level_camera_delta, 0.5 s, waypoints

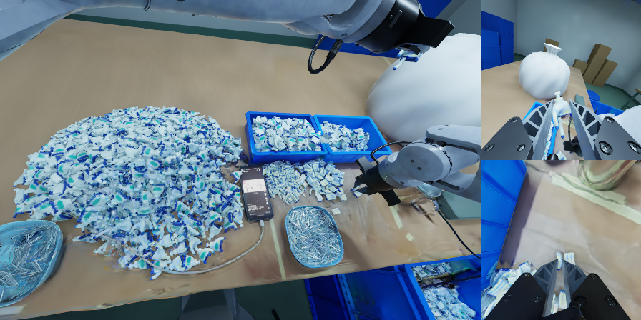R 447 450 187, 19 98 8, 38 0 -92, 5. L 333 116 319, 95 26 18, 26 -31 -92, 25. Camera 470, 13 86 49, 99 -15 0

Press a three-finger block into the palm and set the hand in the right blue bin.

R497499505500500500495 L500500500500500500475
